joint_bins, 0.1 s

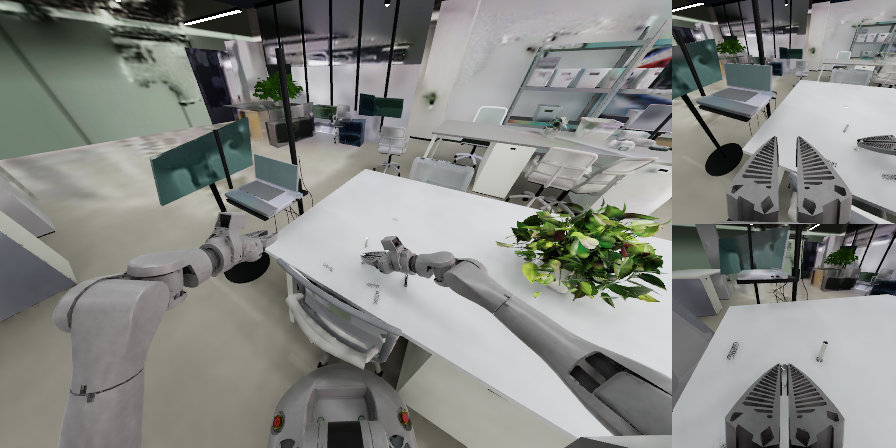R joints -46 -43 -23 -103 31 -30 18, 602 -112 46, 63 54 -56, 65 -76 0, 10. L joints 65 14 -17 -154 -15 77 -18, 531 234 246, 85 -23 -47, -25 -97 0, 33. Base. Camera 53 25 666, 78 -2 -62, -2 -100 0

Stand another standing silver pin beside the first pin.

128 128 129 127 128 127 128 6 128 128 128 128 128 128 128 71 128 128 128
